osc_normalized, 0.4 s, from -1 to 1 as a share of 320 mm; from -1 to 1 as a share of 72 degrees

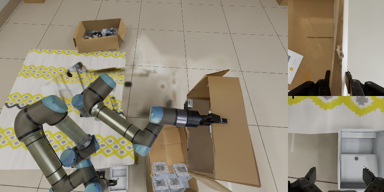R 255 -372 129, 0 0 -100, 100 2 0, 88. L 869 -109 627, 99 -13 -8, 7 -6 100, 31. Camera 513 -247 1218, 2 43 -90, 100 -5 0

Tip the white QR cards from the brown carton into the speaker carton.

[0.000, 0.000, 0.000, 0.000, 0.000, 0.000, -1.00, -0.091, -0.180, 0.034, 0.007, -0.082, -0.064, 0.99]
